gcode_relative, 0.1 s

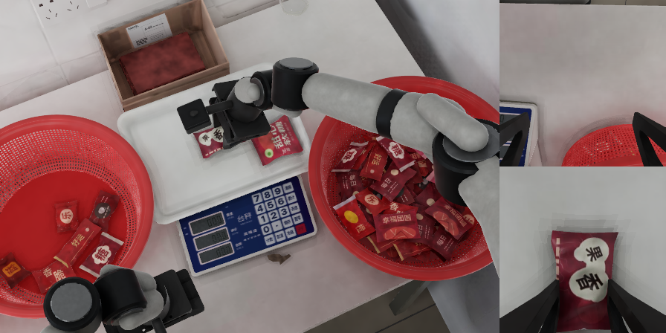R 560 -32 101, 7 35 -93, 100 -4 6, 37. L 312 190 130, 1 2 -100, -2 100 2, 89. Camera 48 159 1181, 37 -17 -91, -42 -91 0

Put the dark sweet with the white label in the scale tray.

T1 G91 G1 X-0.4 Y0.2 Z-0.1 A0.0 B0.0 C0.0 S51.2
T2 G91 G1 X0.0 Y0.0 Z0.0 A0.0 B0.0 C0.0 S89.1
